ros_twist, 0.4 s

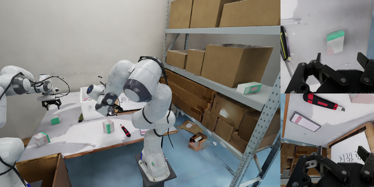R 372 -240 224, 36 -56 -75, 85 53 1, 88. L 699 322 138, 0 0 -100, 8 100 0, 88. Camera -607 -98 808, 86 -29 -41, -32 -95 0

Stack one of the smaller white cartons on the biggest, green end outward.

right_twist: {linear: {x: -0.013, y: 0.114, z: -0.044}, angular: {x: -0.01, y: -0.02, z: 0.05}}
right_gripper: {position: 0.088}
left_twist: {linear: {x: 0.000, y: 0.000, z: 0.000}, angular: {x: 0.00, y: 0.00, z: 0.00}}
left_gripper: {position: 0.088}
